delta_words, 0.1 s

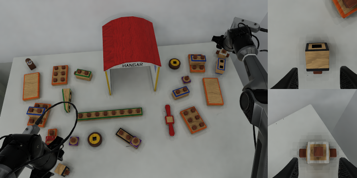R 397 681 609, 24 81 53, 91 0 -42, 43. L -247 689 127, 0 100 -1, 40 1 92, 44. Camera 772, 0 86 51, 100 0 0

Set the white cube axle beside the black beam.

R right 5 down 23 away 8 tipnear 1 open 2 L right 0 open 1
